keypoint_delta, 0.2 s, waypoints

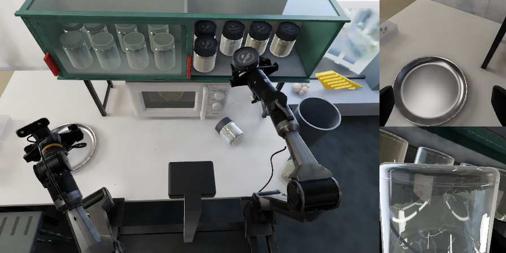R 207 539 610, -24 15 96, -93 24 -27, 84. L -415 628 358, -46 55 70, 83 -1 55, 98. Camera 918, 2 84 54, 100 -2 0

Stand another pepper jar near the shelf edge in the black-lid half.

R490505541467526487537478513 L500500500504500503496501498
